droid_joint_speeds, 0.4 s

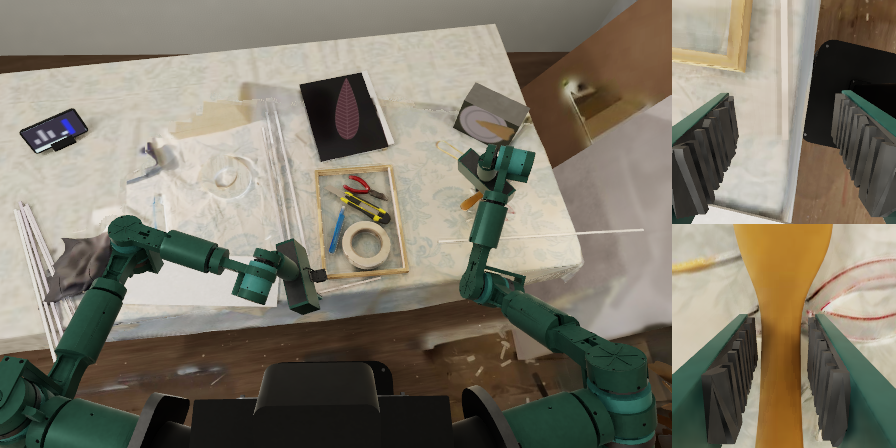R joints -55 93 120 -84 -31 97 32, 576 -432 49, 20 -27 -94, -79 -61 0, 25. L joints 14 84 2 -99 -67 75 -33, 308 29 61, 6 -26 -96, -97 -24 0, 47. Camera 2 -15 1155, 40 -1 -92, -1 -100 1

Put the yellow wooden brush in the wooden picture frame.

[0.10, -0.06, -0.34, 0.21, 0.51, -0.06, -0.74, 0.90, 0.00, 0.00, 0.00, 0.00, 0.00, 0.00, 0.00, 0.42]
